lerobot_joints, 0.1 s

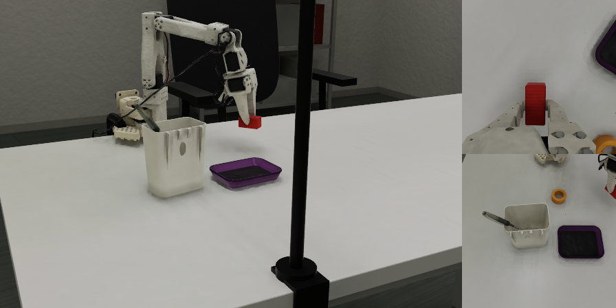R joints -41 1 12 65 -98, 175 144 71, 18 15 -97, 50 -87 -4, 19. Camera 1021 -453 335, -79 52 -31, 55 84 0
{"j1.pos": -40.9, "j2.pos": 0.6, "j3.pos": 11.6, "j4.pos": 64.5, "j5.pos": -98.3, "grip.pos": 17}

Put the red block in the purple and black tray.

{"j1.pos": -33.3, "j2.pos": 4.3, "j3.pos": 6.3, "j4.pos": 66.1, "j5.pos": -98.2, "grip.pos": 0}
